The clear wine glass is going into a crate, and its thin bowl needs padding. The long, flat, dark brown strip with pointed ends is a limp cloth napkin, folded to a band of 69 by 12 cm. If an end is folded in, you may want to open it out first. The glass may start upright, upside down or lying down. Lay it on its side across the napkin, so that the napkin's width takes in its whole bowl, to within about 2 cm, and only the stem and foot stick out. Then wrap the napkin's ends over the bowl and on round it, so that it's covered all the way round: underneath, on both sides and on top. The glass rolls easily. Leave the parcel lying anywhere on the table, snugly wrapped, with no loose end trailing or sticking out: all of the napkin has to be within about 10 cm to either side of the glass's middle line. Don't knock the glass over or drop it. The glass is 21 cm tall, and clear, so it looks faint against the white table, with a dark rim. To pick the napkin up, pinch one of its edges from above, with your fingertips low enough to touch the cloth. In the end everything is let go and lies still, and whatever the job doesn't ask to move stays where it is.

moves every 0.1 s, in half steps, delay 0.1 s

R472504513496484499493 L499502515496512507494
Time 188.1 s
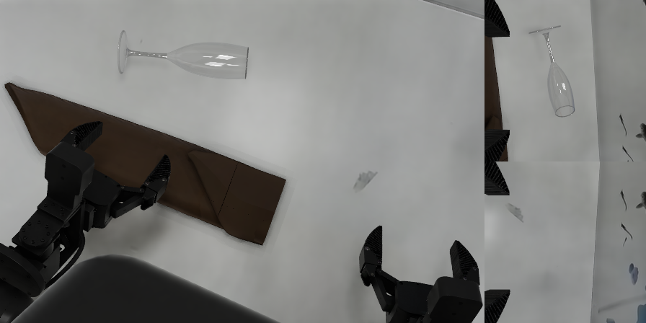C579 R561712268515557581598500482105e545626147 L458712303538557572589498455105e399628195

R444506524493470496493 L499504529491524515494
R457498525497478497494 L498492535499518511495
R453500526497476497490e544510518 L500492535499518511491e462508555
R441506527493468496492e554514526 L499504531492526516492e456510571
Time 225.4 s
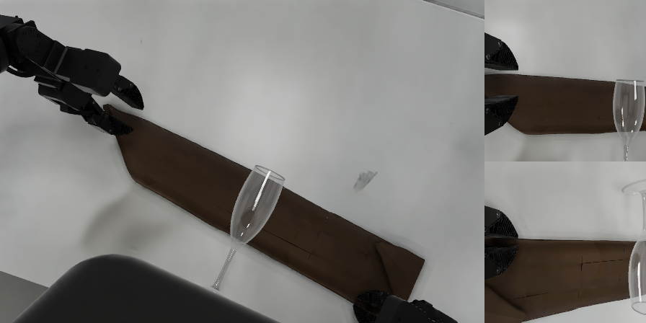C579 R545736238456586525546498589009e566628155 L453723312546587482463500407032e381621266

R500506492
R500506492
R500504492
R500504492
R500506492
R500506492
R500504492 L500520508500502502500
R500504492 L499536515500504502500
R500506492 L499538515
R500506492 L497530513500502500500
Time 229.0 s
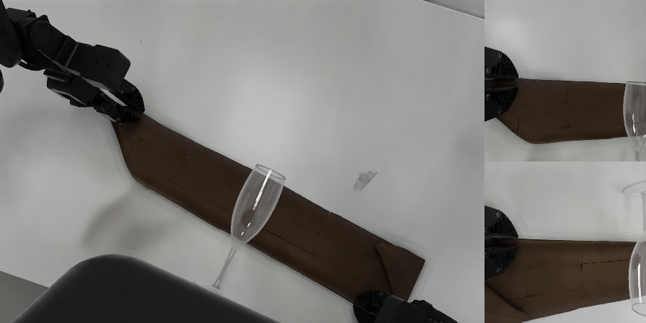C579 R545736238456586525546498589009e566628155 L455723315542589481461499408009e385623268

R500504492 L577412460506504507492
R500504492 L577418460506502509492
R500504492 L584428457506502509492
R500504492 L592436455508504508492
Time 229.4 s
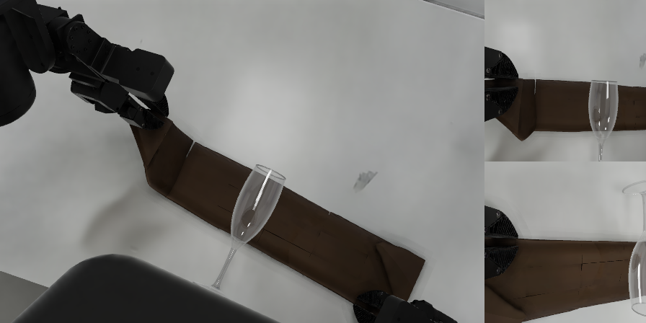C579 R545736238456586525546498589009e566628155 L469708307535593485461499408009e384622268

R500504492 L586452458506504509492
R500504492 L577466462506502507492
R500504492 L570474466506502507492
R500504492 L544484477
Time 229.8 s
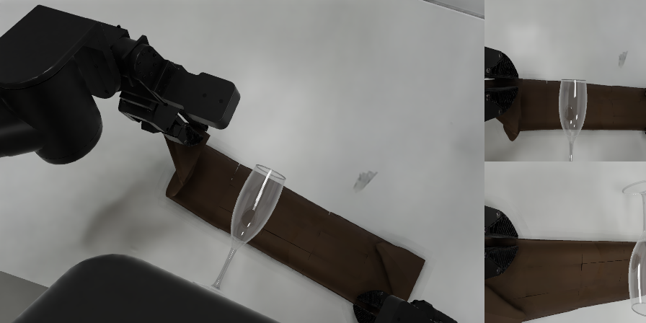C579 R545736238456586525546498589009e566628155 L484701300528595489460501408009e393628272

R500504492 L546492478503502503492
R500504492 L554498476504500507492
R500504492 L573496461504502507492
R500504492 L542498479503502505492
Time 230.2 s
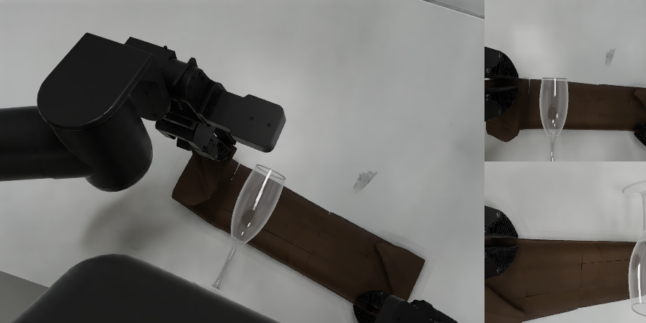C579 R545736238456586525546498589009e566628155 L493700295524597491460501408009e402632275

R500504492 L542506477503502505492
R500504492 L550516477504500509492e571524503
R500504492 L565518463504504507492e584526500
R500504492 L554534470504502507492
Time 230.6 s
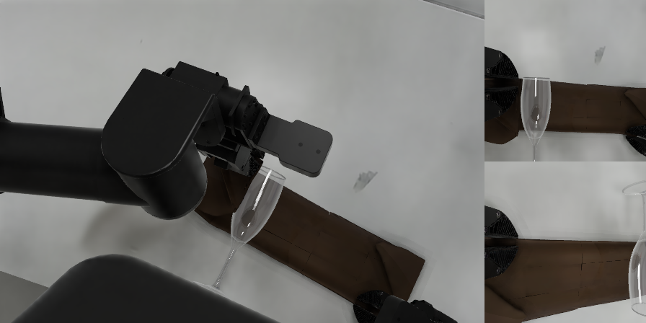C579 R545736238456586525546498589009e566628155 L504702289519598494460502409009e417636277

R500504492 L548546476502500508492
R500504492 L529534485
R500504492 L518536491
R500504492 L517548492e516522463
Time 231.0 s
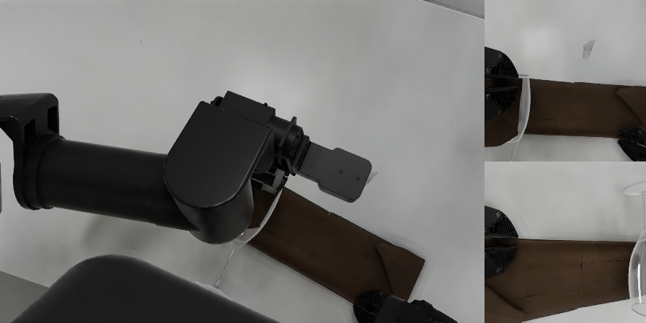C579 R545736238456586525546498589009e566628155 L511709286516599495459502409009e427639275

R500504492 L517556486e519524458
R500504492 L515558486
R500504492 L508534492
R500504492 L501510498500500500522
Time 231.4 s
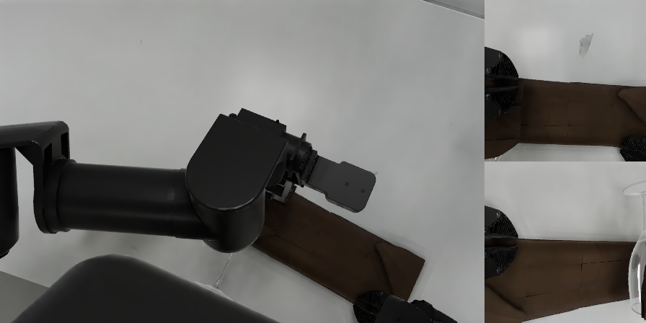C579 R545736238456586525546498589009e566628155 L514719284516599495459502409009e430643269

R500504492 L500502500500500500522
R500504492 L500502500500500500519
R500504492 L498502499500500500508
R500504492
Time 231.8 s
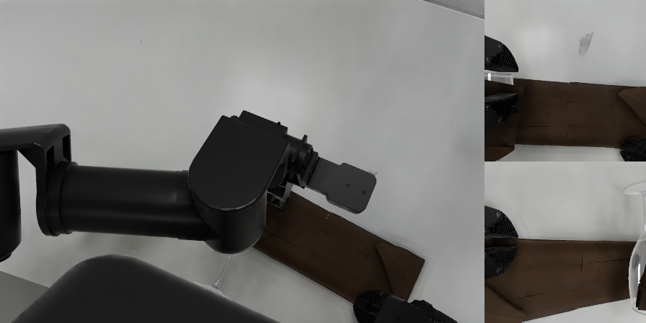C579 R545736238456586525546498589009e566628155 L514719284516599495459502409028e430643268

R500504492
R500504492
R500504492
R500504492 L493454512
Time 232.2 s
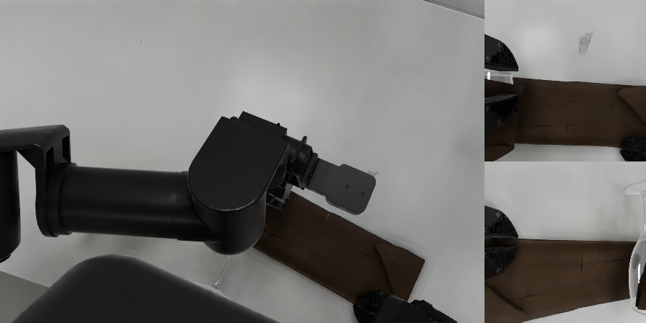C579 R545736238456586525546498589009e566628155 L514719284516599495459502409030e430643269

R500504492 L485410522
R500504492 L496430524
R500504492 L502474510
R500504492
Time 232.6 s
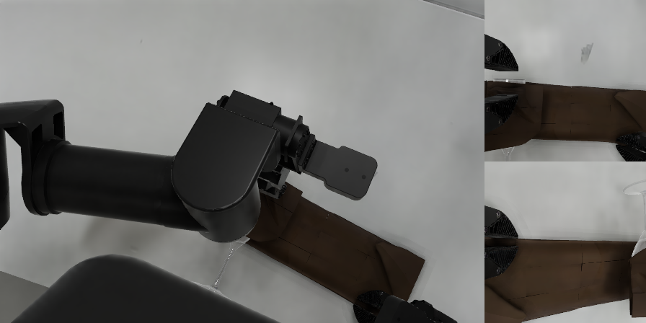C579 R545736238456586525546498589009e566628155 L512708287516599495460502409030e428640274

R500504492
R500504492
R500504492
R500504492
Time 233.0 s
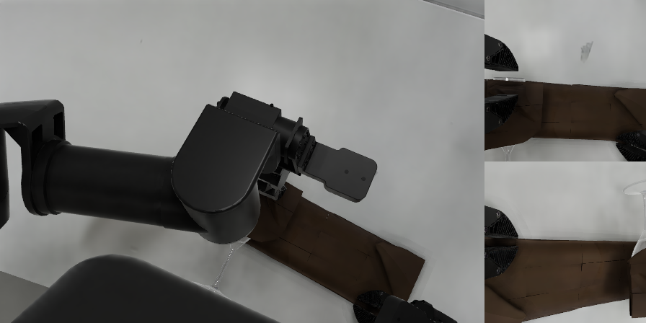C579 R545736238456586525546498589009e566628154 L512708286516599495459502409030e428640274

R500504492
R500504492
R495476495 L478498518
R489446499496500501492 L455494534
R485430508 L447492542
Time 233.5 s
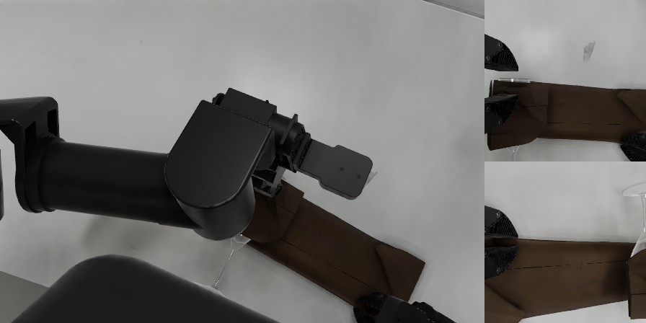C579 R545733237456587523546500589009e565627153 L509708289516599495459502409030e425639275

R475432516500498502492 L447490536
R465436519 L445492536
R460438522 L447492538
R452442524 L448492540
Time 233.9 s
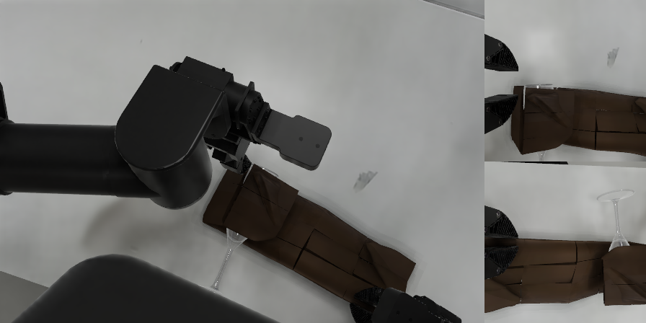C579 R539719240456587522546501589009e564625150 L497706297515599495459502409030e413635276

R449444527 L446492540
R447446527 L446492540
R446450530 L447490538
R440452533 L446490540
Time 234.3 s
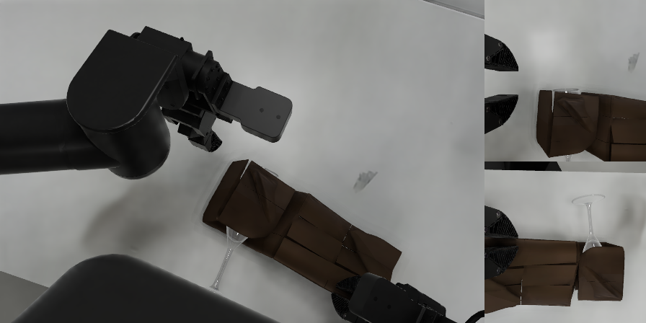C579 R531710245456587522546501589009e560626150 L486704305516599495459502409030e403631276

R440454533 L446492540
R436460534 L446492540
R432466535 L446492540
R432468535 L446492540
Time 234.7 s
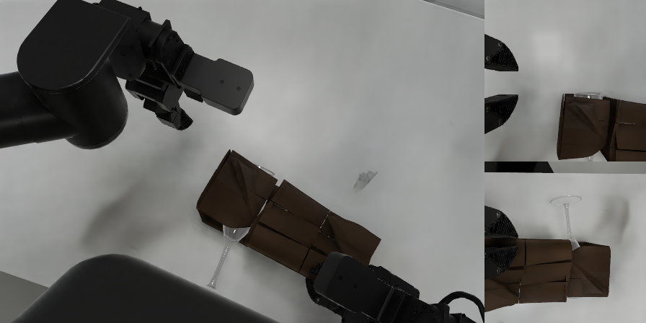C579 R521703250457587522546501589009e556631154 L476703311516599495459502409030e396627276

R431476538 L467496525
R429486538 L490500509
R428492534
R430502534
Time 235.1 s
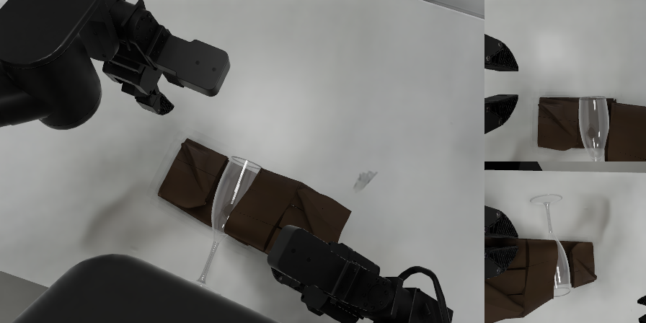C579 R507700258456587523546500589009e549638162 L471702316516599495459502409030e392624276

R430510534e482530552
R433514531e491528554
R447520526
R460524520
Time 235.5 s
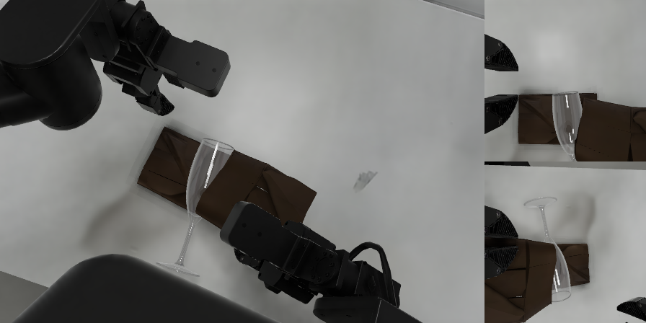C579 R495703264456587523546500589009e544643170 L471702316516599495459502409030e392624276

R470522513
R478516510e513510528
R482514509e521510528
R489514507
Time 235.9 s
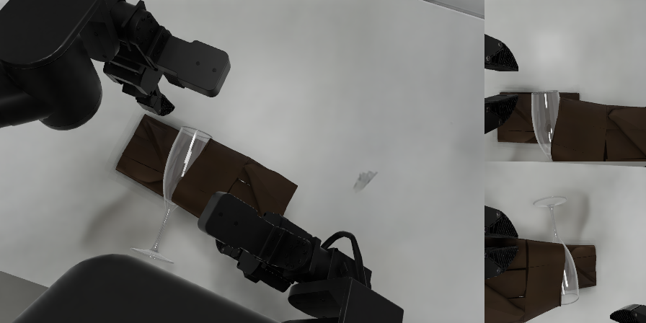C579 R491707266456587523546501589009e543644174 L471702316516599495459502409030e392624276

R489512505
R490512502
R489510505e515506519
R489510505e520506522
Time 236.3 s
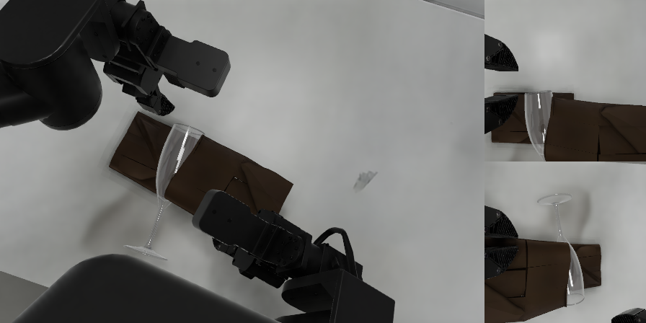C579 R489709267455587522546501589009e544645176 L471702316516599495459502409030e392624276

R493510506
R496506501500500500522
R496502499500500500522
R496498499500498500519
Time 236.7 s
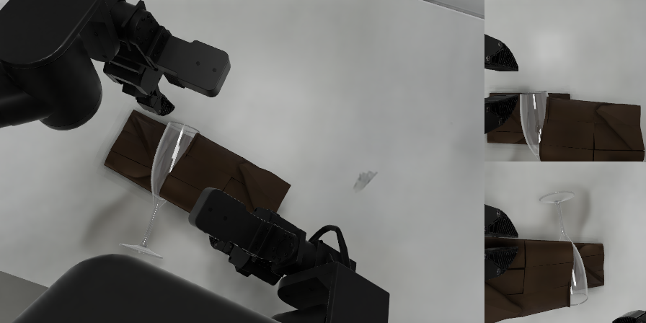C579 R488711267456587523546501589017e546646178 L471702316516599495459502409030e392624276

R498500499500498500508
hold
hold
hold
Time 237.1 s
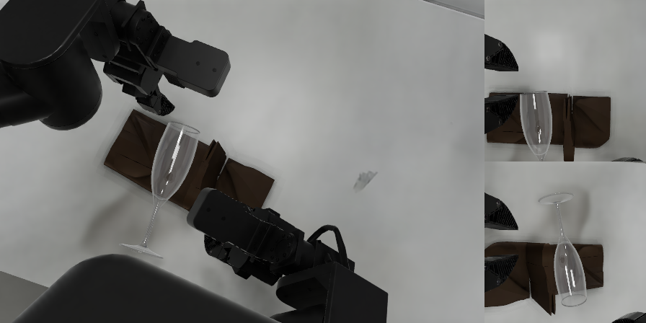C579 R488710267456587522546501589030e546646178 L471702316516599495459502409030e392624276

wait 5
R499500502e498500500
R496502507503504503500e498500500
R492504516505508505500e500500498
R492506518506512507500e499498496
R489508521508516508500e498498492
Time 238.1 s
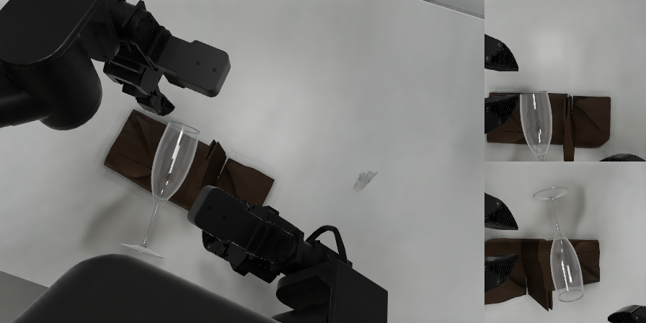C579 R487711270454584528550499586030e546646178 L471702316516599495459502409030e392624276

R488508526510518508500e498498490
R490510525510522508500e498498490
R495510528509526510500e498496490
R500510527509528510500e497496488
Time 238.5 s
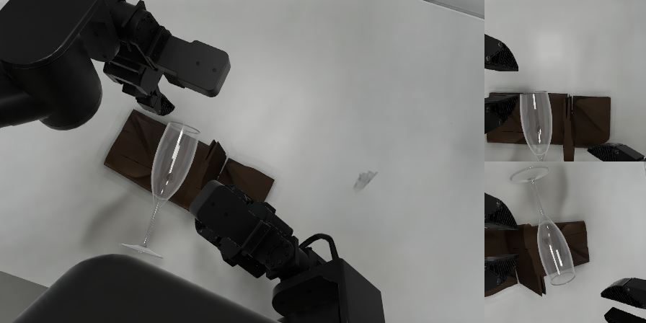C579 R485712276454579540562496578030e546645177 L471702316516599495459502409030e392624276

R509510527508532508500e497496488
R514512521504534507500e497496488
R520514516501534506500e498496490
R524514513501536506500e498496490
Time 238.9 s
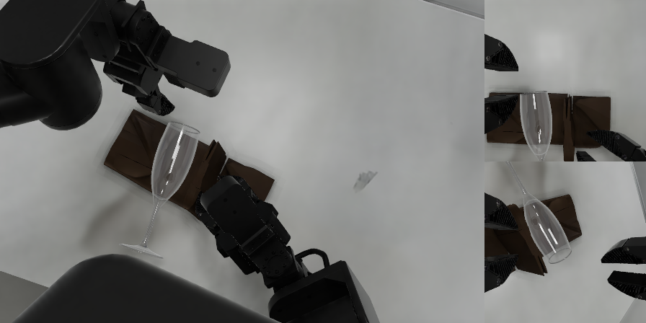C579 R487714282462574556581497559030e546645175 L471702316516599495459502409030e392624276

R526514506499534504500e498496490
R529516501499530502500e498496490
R529514499498526500500e498496492
R525514494496522501500e499498494
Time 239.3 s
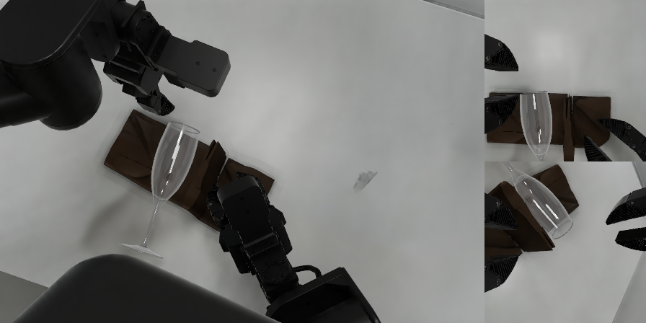C579 R493717284474573563592499538030e545644173 L471702316516599495459502409030e392624276

R519512493496516501500e499498496
R511508493498510500500e499498496
R503504495e500500498
R499502496
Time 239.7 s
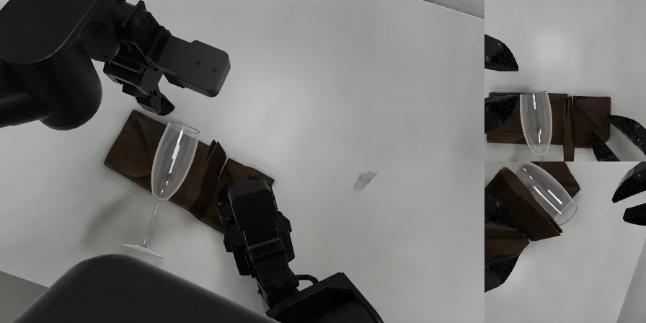C579 R496718283479574564595500531030e545644172 L471702316516599495459502409030e392624276

hold
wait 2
L494504485495486497500
L489510472488472493500
L485514463485466491500
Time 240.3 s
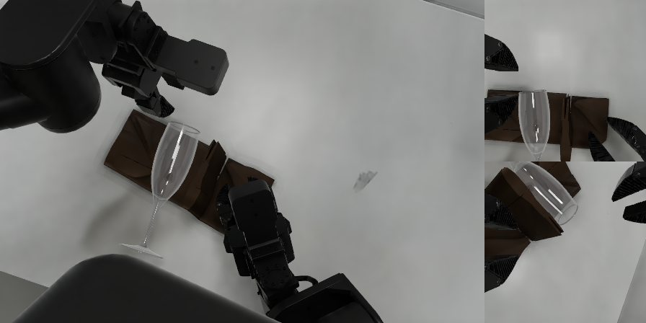C579 R496718283479574564595500531030e545644172 L470703313519598493468499405030e391625273

L483512465488464493500
L485512463488464493500
L487512462487466491500
L485512463485466491500
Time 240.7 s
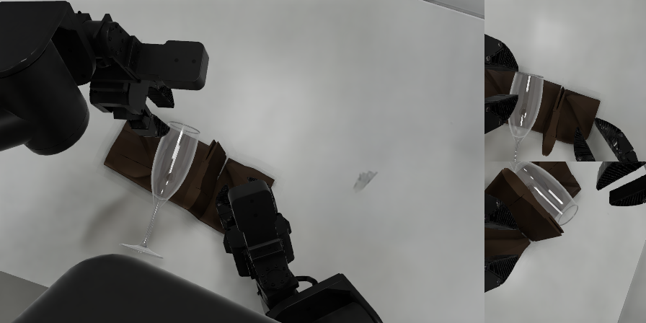C579 R496718283479574564595500531030e545644172 L467706306527596490493492401030e389629264

L483514463486464493500
L485512465488464493505
L485512463487464491505
L483512463485464491500
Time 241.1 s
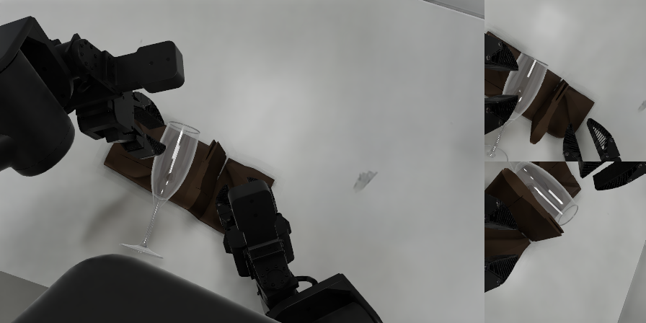C579 R496718283479574564595500531030e545644172 L465708300534593489514484402032e388632254

L483514463485464491500
L485512465488464493500
L483514463486464493500
L483512465485466491500
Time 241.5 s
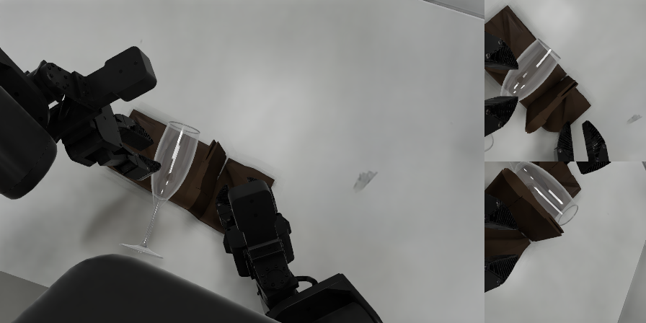C579 R496718283479574564595500531030e545644172 L462711292543590491539472412034e390636237

L481512465485464491500
L481512465488464493500
L483514465488464493500
L483514463486464493500
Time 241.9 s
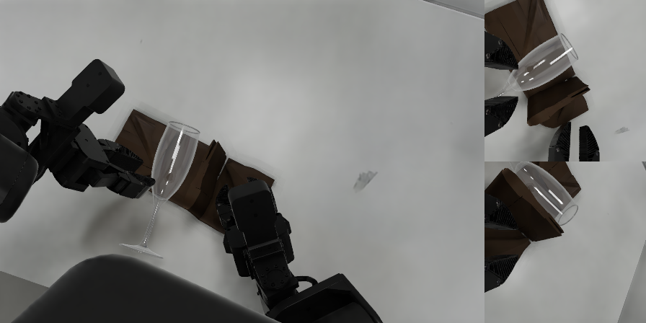C579 R496718283479574564595500531030e545644172 L459713285551586494557462428034e396638222

L483512463485464491500
L483512465487464491505
L482512467488464493505
L487508481491480496500
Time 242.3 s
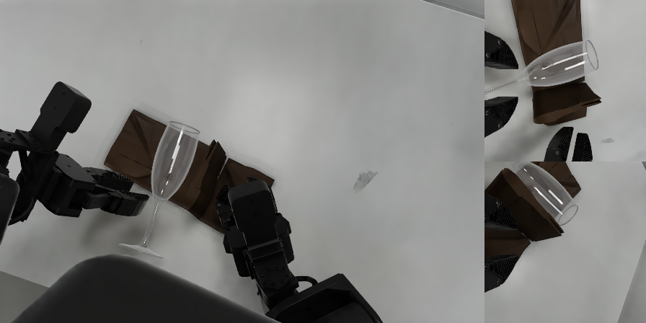C579 R496718283479574564595500531030e545644172 L456716278557582500570452448037e403638209

L489506482493482496500e508492475
L489506482493478496500
L484510477491478496500
L493504487495488497500
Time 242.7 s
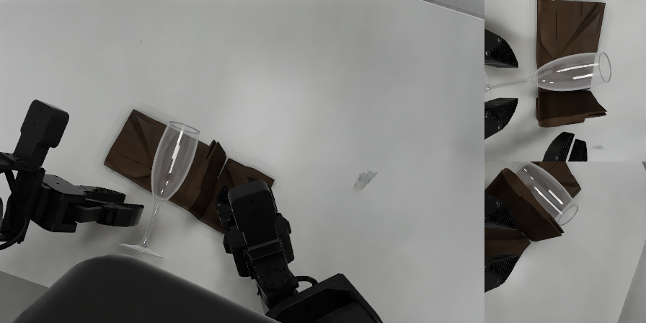C579 R496718283479574564595500531030e545644172 L454717274559581504575447461038e407637203

L493504489496490499500
L496502491495488497500e497492488
L495504487495488497500e494490485
L486506487496488499500
